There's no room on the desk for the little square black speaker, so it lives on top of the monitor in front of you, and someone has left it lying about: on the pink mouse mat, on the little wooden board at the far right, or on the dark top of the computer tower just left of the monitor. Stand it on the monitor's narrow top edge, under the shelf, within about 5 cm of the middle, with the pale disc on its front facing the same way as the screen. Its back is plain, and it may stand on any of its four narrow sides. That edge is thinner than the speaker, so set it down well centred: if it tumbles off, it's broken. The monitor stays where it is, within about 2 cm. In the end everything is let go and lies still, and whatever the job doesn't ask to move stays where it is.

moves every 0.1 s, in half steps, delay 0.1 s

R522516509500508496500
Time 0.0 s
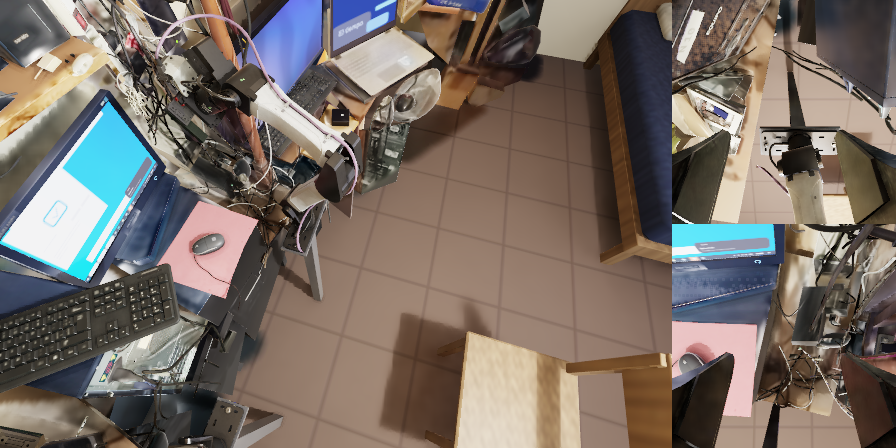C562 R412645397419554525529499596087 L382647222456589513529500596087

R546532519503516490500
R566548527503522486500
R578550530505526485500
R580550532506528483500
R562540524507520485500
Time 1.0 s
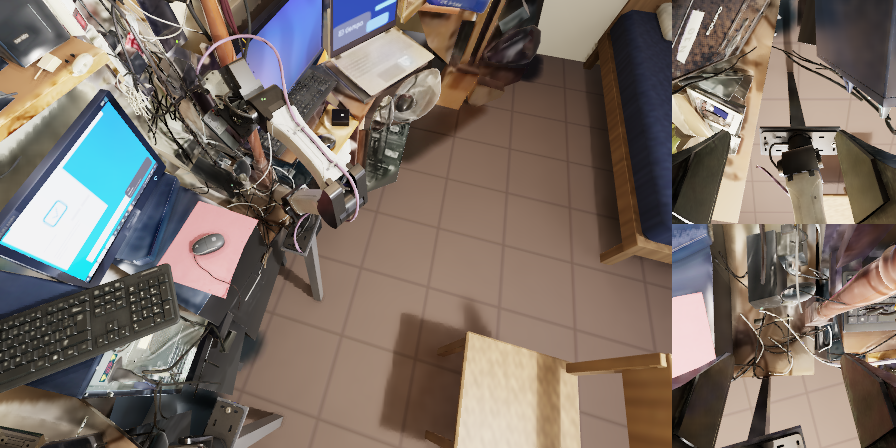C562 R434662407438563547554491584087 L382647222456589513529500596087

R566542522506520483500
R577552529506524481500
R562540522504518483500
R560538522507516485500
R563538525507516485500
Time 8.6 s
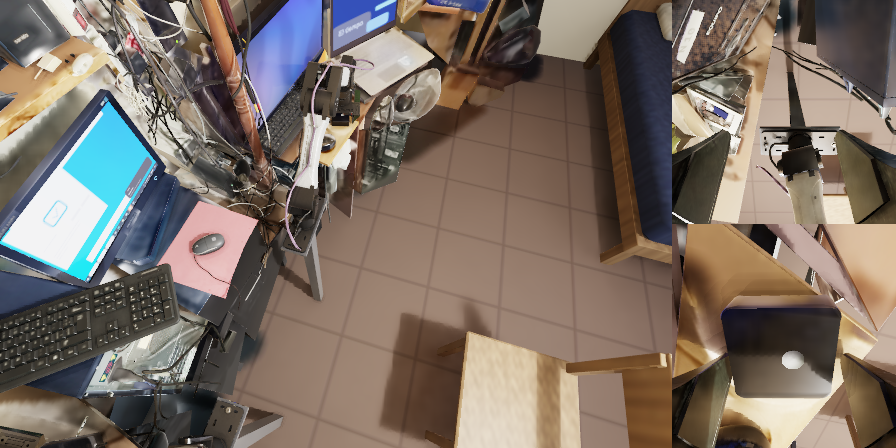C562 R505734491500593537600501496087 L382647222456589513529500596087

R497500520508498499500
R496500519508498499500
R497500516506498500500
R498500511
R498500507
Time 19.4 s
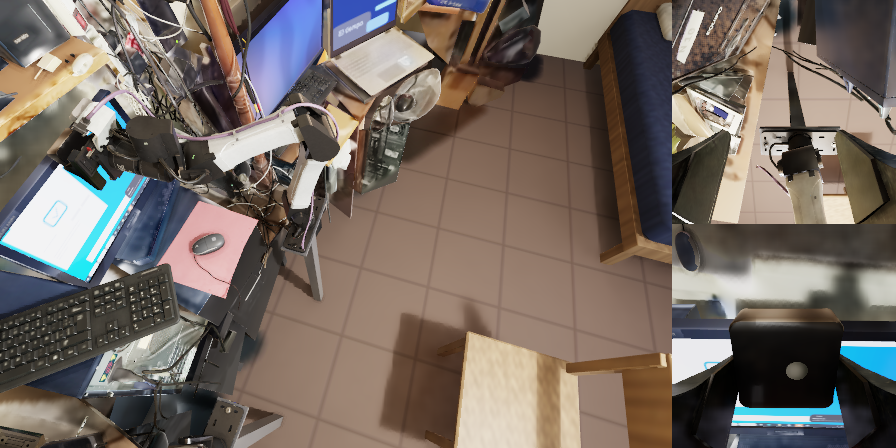C562 R369622356404480518519499598072 L382647222456589513529500596087

R503504501
R500508500
R500508500
R500510500
R500508500
R500508500
R500508500
R500508500
R500508500
R498510501
R498510501
R498510501
R498508501
R498510501
R498510501
R478504504502500506490
R456498508504500516490
R428488514505502526490
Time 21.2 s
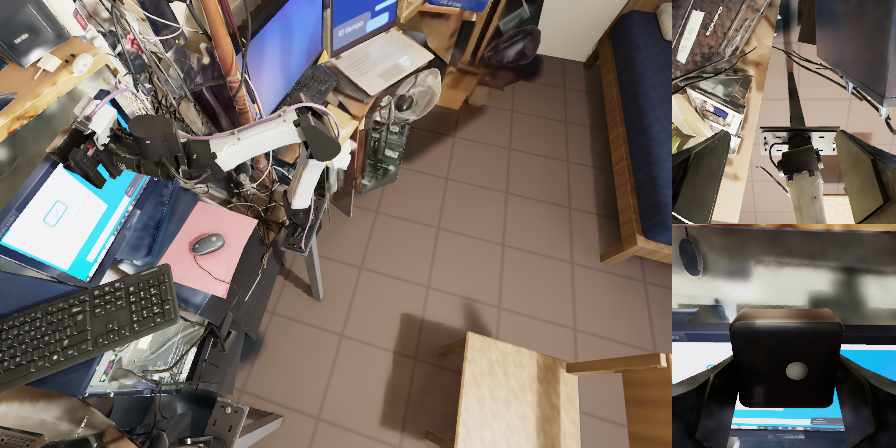C562 R368621355404478517518500598072 L382647222456589513529500596087

R411486519506502534490
R422476521506502534490
R437458520504500533490
R453438516502500533490
R457430516499500532490
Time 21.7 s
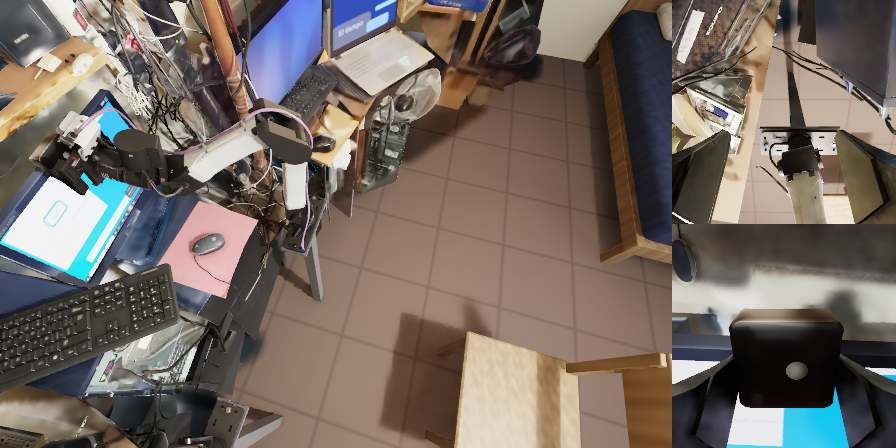C562 R353627357406470516518497598072 L382647222456589513529500596087

R471442513499500526490
R473460514499502520490
R473472514499502513490
R467474515499502513490
R463476516499502513490
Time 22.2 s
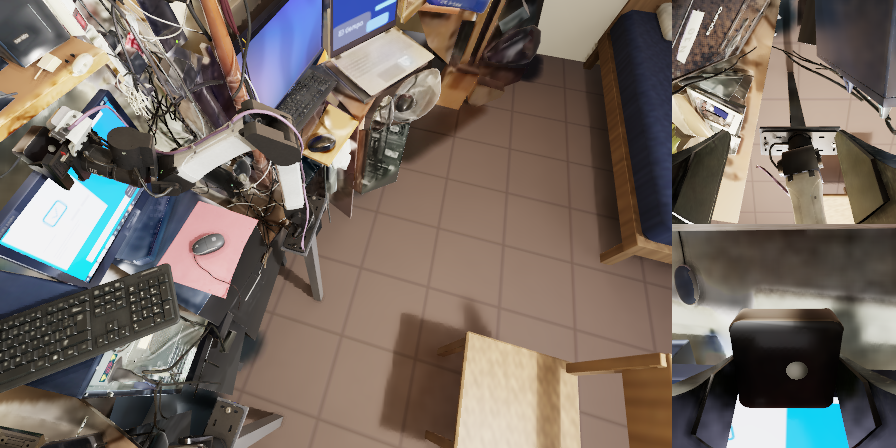C562 R350623358408464516518499598072 L382647222456589513529500596087

R465478515500500513490
R471488515500500511490
R475496514499500509490
R477500513501500508490
R477500513500500506490
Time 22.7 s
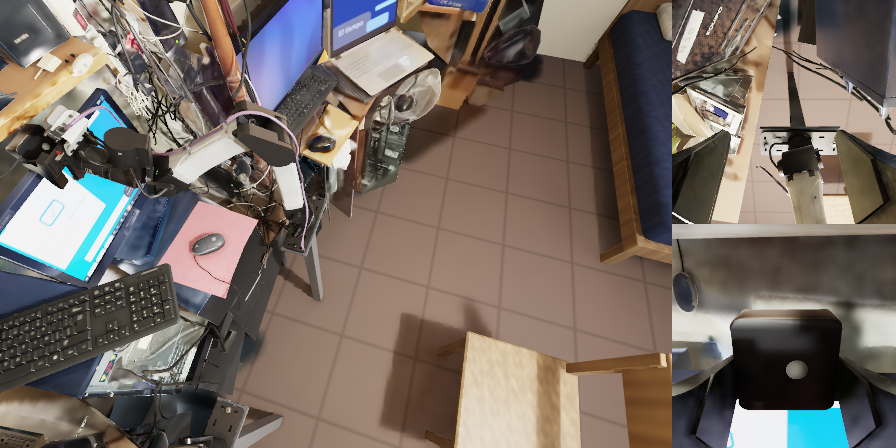C562 R348622358409462517519500598072 L382647222456589513529500596087

R477502513
R479502512
R479502512
R479502512
R477502513
R477502513
R479502512
R483502513
R487502511
R495500510
R503500507
R511498507
R517494506501500504490
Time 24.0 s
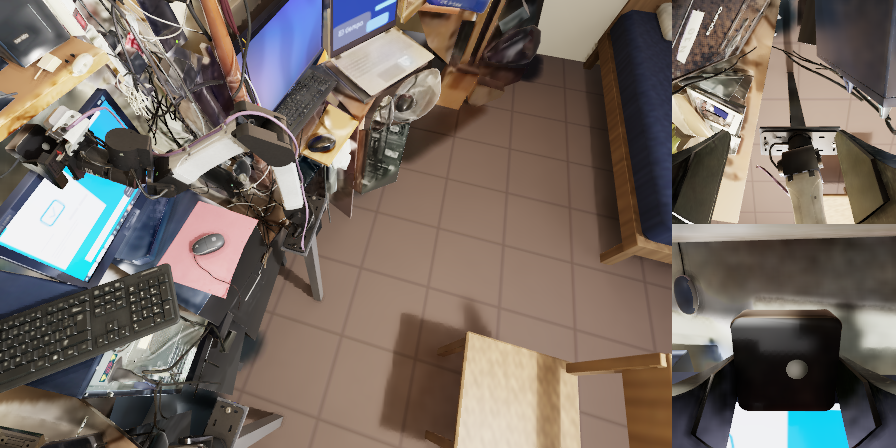C562 R349622358410460517518500598072 L382647222456589513529500596087

R515488505501500508490
R517480506502502512490
R517466506503502518490
R518456508503502520490
R516458509503502520490
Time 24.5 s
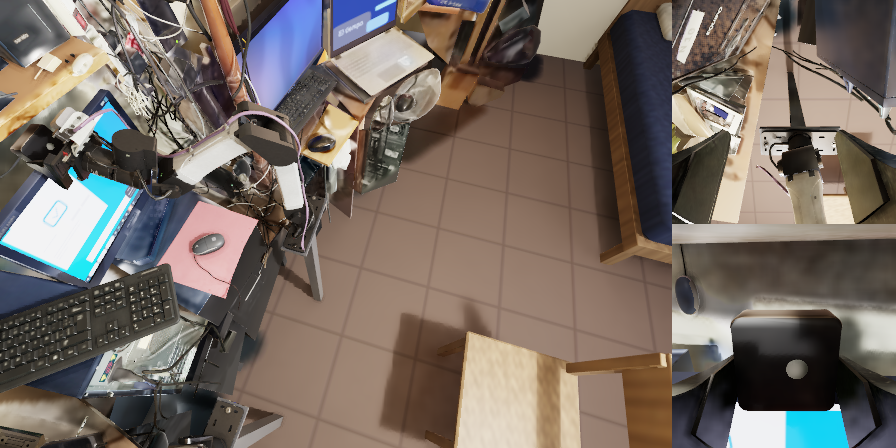C562 R351621358411458517518499598072 L382647222456589513529500596087

R514466508502502516490
R512474508502502512490
R507480508501502508490
R507484508500502506490
R507484508500502506490
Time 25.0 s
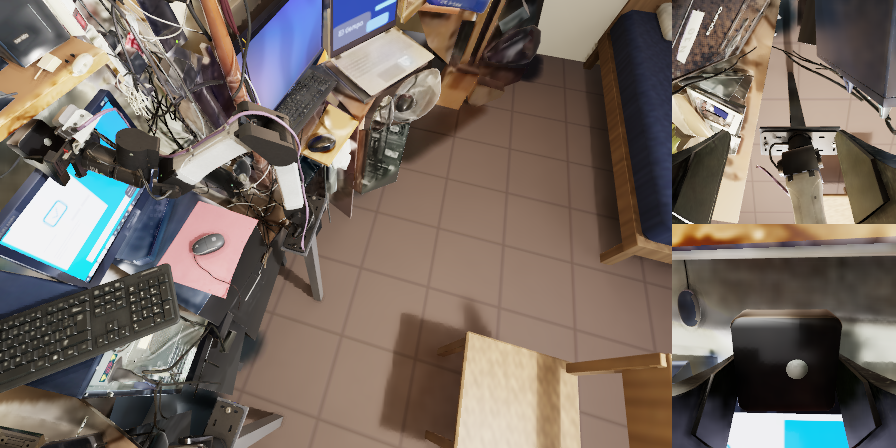C562 R351619358413454516519500598072 L382647222456589513529500596087

R507486506500500506490
R506488504
R503492503
R503496501
hold
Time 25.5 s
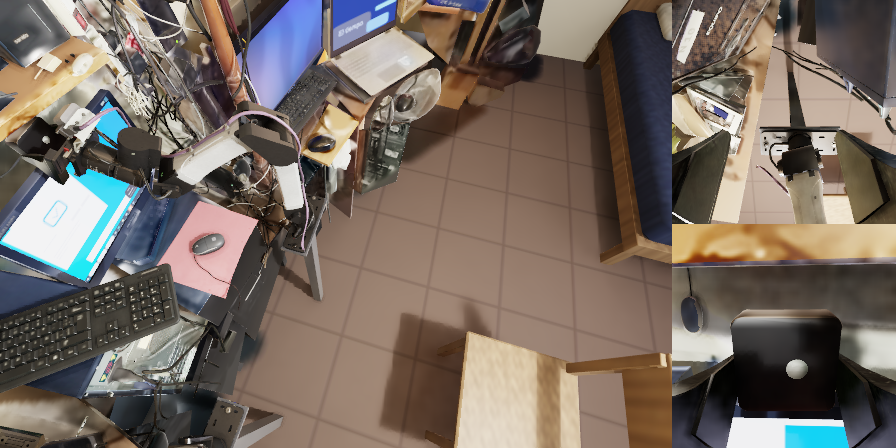C562 R352617358414451516518500598072 L382647222456589513529500596087

hold
R499504503
R499502503
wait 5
R492502501
R484502504501502502490
R472502506
R463502505501502504490
R462504501
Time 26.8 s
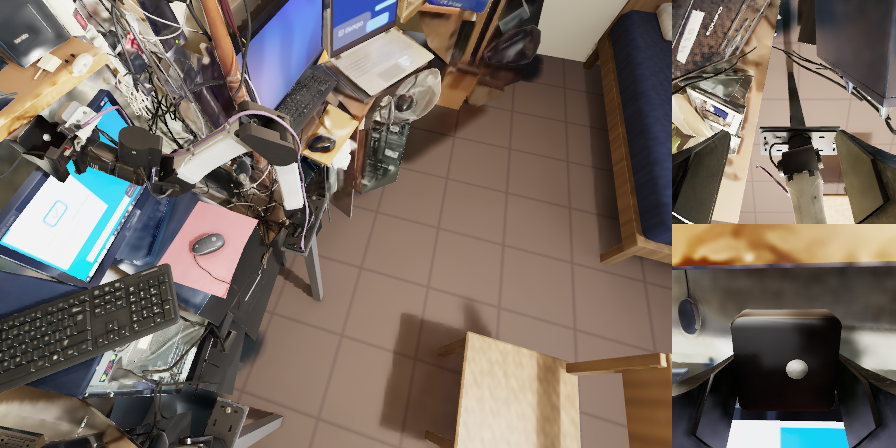C562 R351617360415451517519500598072 L382647222456589513529500596087

R465510498501500504490
R471510498
R476504498
R478506498
R481508496
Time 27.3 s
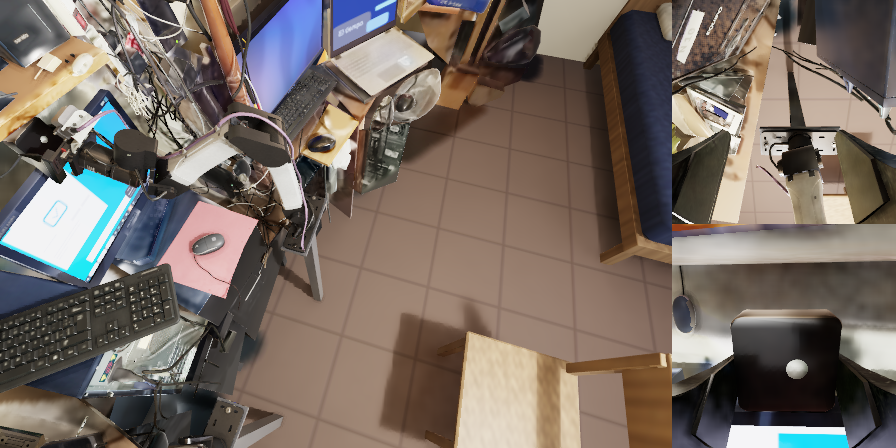C562 R348619360415451516519499598072 L382647222456589513529500596087

R483508496
R483516496
R481522496
R481524496
R481526496
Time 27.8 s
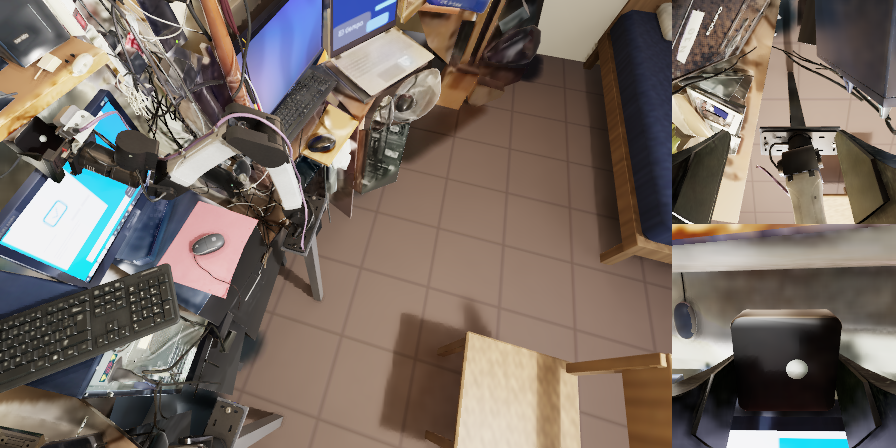C562 R348618360416448517519500598072 L382647222456589513529500596087

R481528496
R481528496
R480530497
R479530495
R481528496
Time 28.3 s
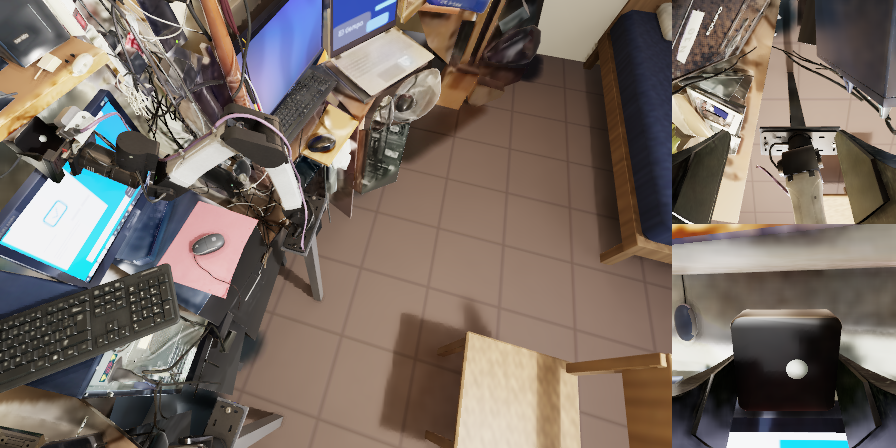C562 R347620360416448517519500598072 L382647222456589513529500596087

R490514497
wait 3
R496500500
R494500500
R494502500
R494504500
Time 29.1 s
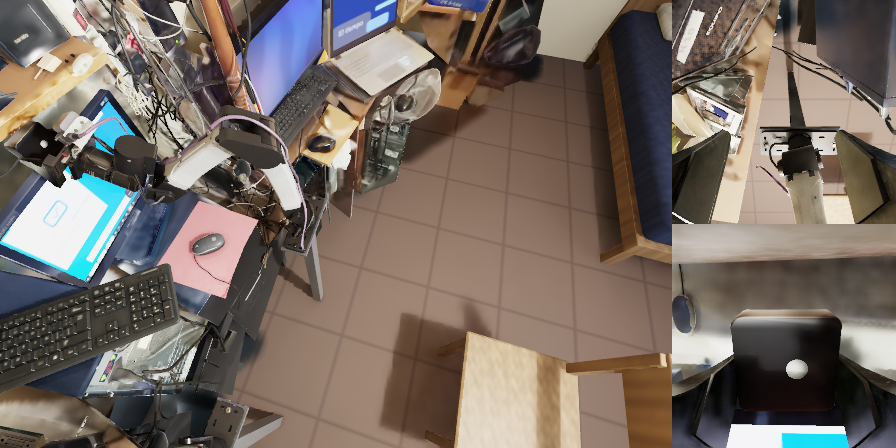C562 R346622360416449516519500598072 L382647222456589513529500596087

R494504500
R496504500
R496504501
R496504500
R496504500
R496504501
R496504501
R496504501
R496504501
R496504501
R498504501
R498504501
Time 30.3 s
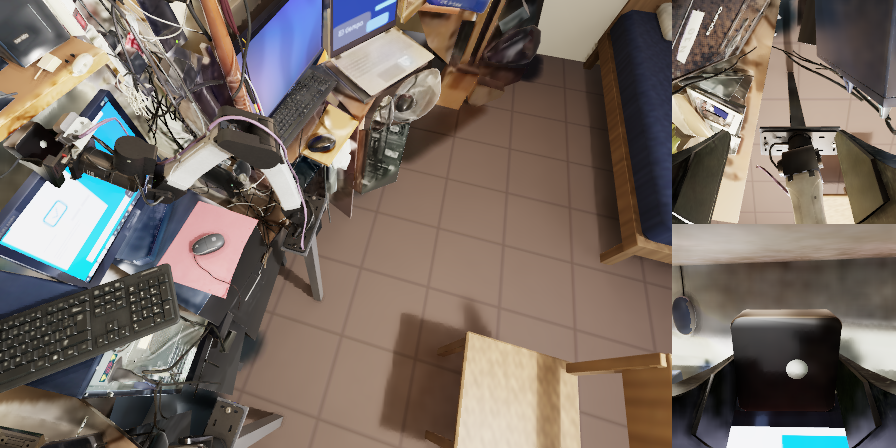C562 R346622360416448516519500598072 L382647222456589513529500596087

R498504501
R498504501
R498504501
R498504501
R498504501
R498504501
R498504501
R498504501
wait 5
R500504500500502500516
R500504500500502500516
R500502500500502500513
hold
R504492500
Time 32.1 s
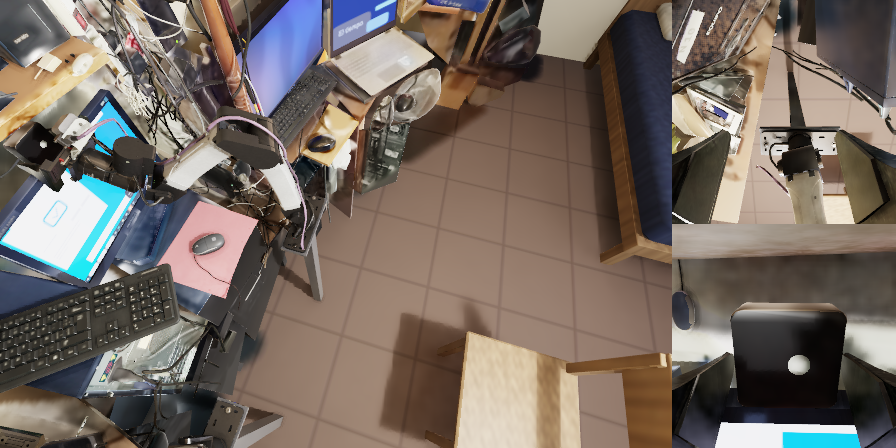C562 R345623360415450516519499598087 L382647222456589513529500596087

R504492500
R510492503
R514490503
R520490503
R527488503
R535488502
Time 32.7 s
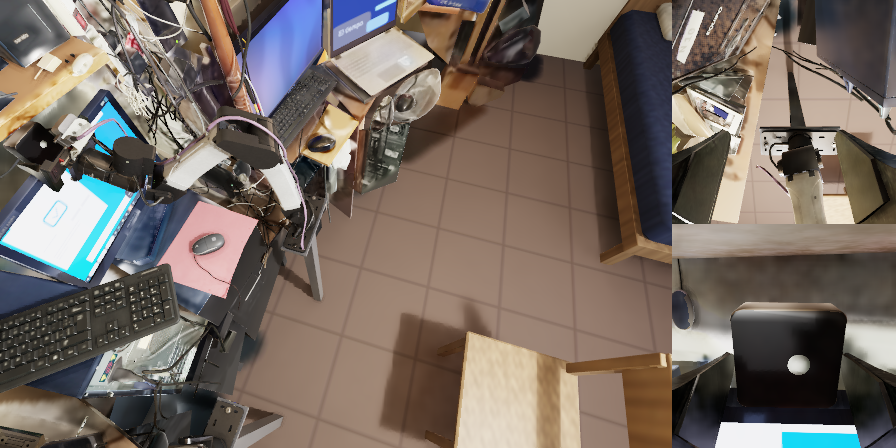C562 R345624360415450516519498598087 L382647222456589513529500596087

R543484501
R551478500
R555476498498500507500
R562476494498500505500
R567476490
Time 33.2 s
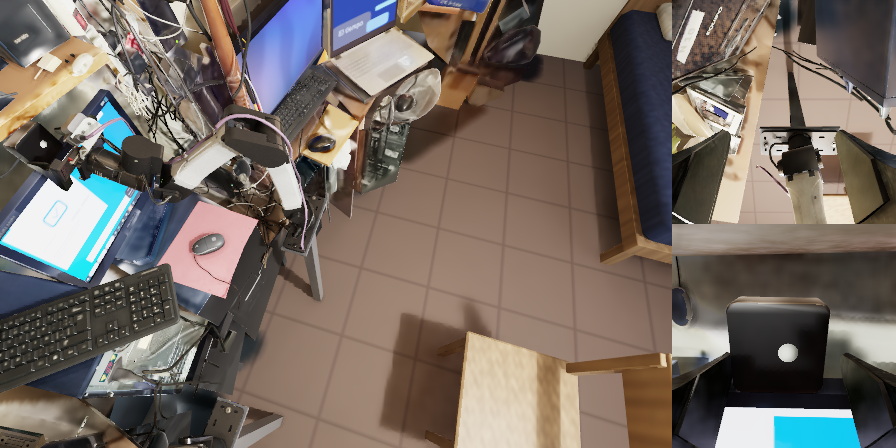C562 R352623360415450517520498598087 L382647222456589513529500596087

R555478488
R550480490
R543490490
R543496488
R543494488
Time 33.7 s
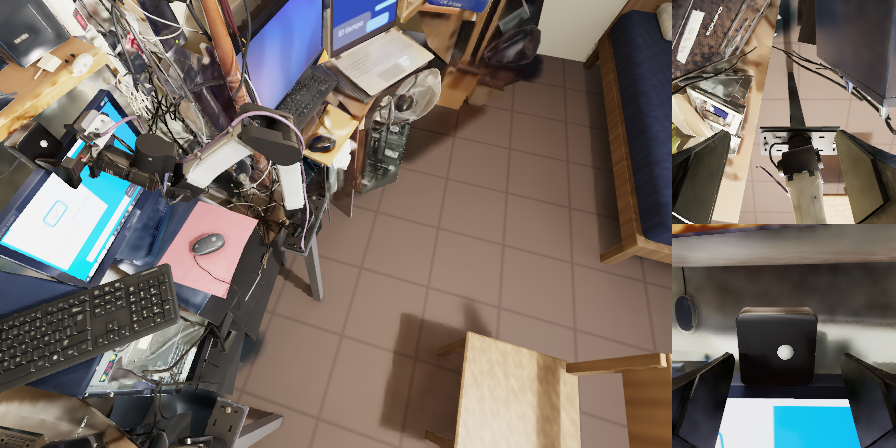C562 R359620359416449517521499598087 L382647222456589513529500596087

R539494490
R535496491
R533498490
R533500490
R531500491
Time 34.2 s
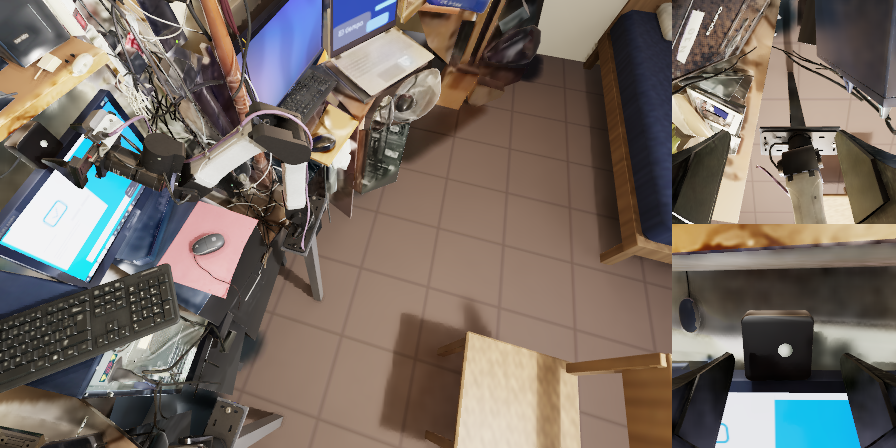C562 R362619359416448517521500598087 L382647222456589513529500596087

R524502491
R519502493
R516504492
R516504492
R516504492
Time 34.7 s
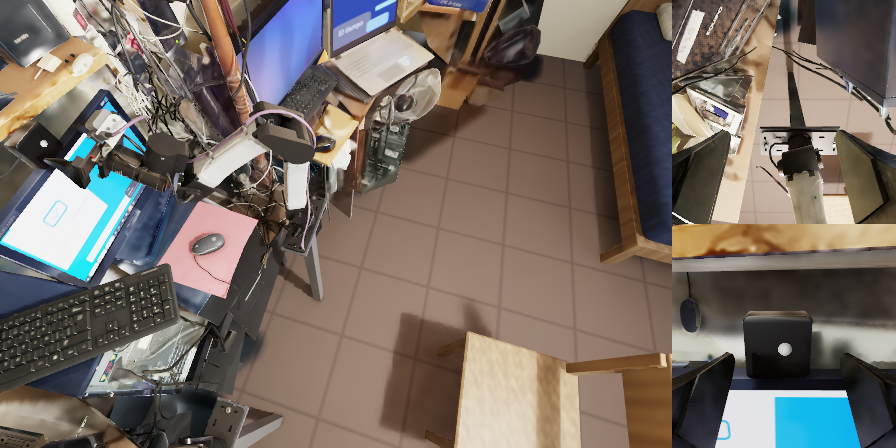C562 R364619358416448518521499598087 L382647222456589513529500596087

R513500495
R507500497
hold
R499504498
hold
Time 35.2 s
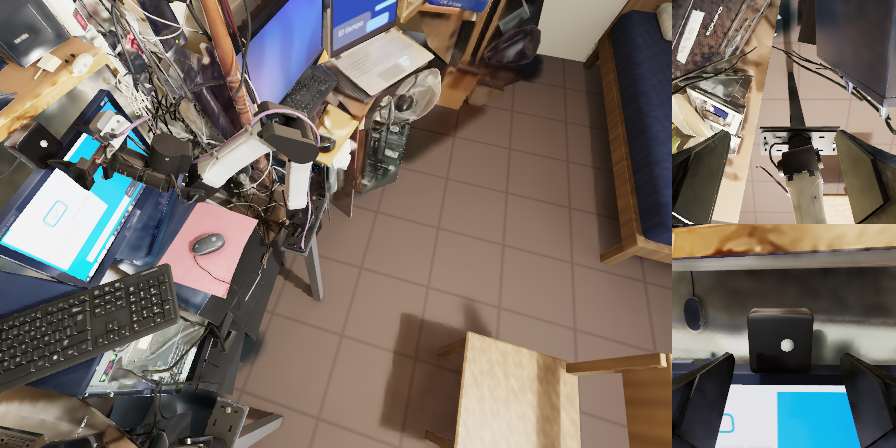C562 R365619358416449517520499598087 L382647222456589513529500596087

hold
hold
hold
hold
hold
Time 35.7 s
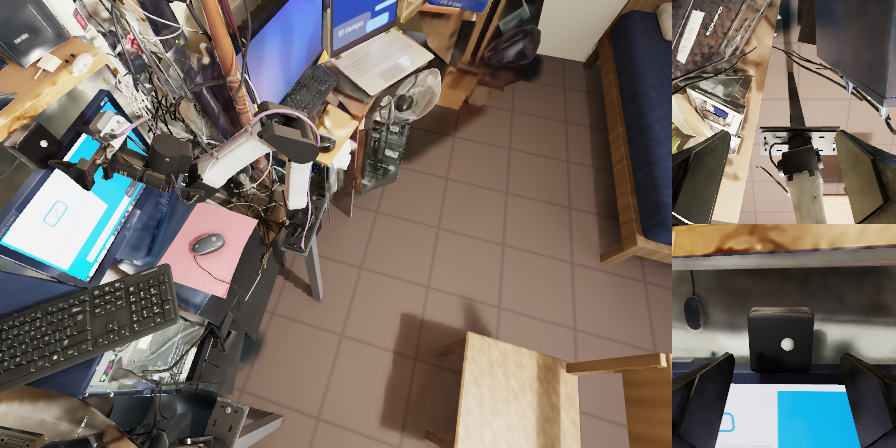C562 R365619358416449517520499598087 L382647222456589513529500596087

hold
hold
hold
hold
hold
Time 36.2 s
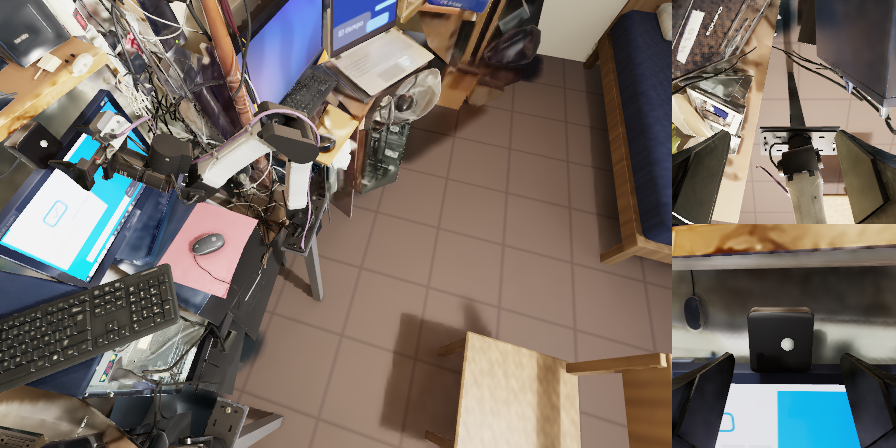C562 R365619358416449517520499598087 L382647222456589513529500596087

hold
hold
